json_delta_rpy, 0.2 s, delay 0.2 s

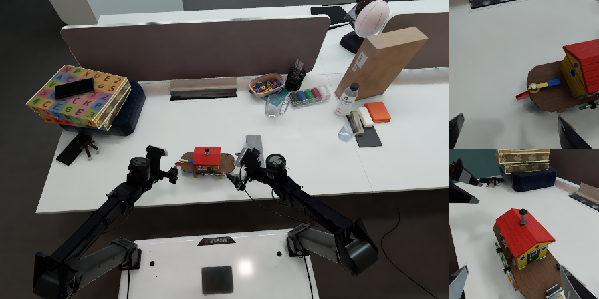R 279 -86 174, 53 80 -29, 83 -55 0, 87. L 311 170 151, 73 -30 -61, -38 -92 -1, 87. Camera -124 -36 981, 50 -3 -87, -7 -100 -1

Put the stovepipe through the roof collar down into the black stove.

{"left": {"position": {"x": -0.6, "y": 8.4, "z": -1.7}, "rotation": {"roll": 0.3, "pitch": 0.8, "yaw": 1.0}, "grip": 1.00}}
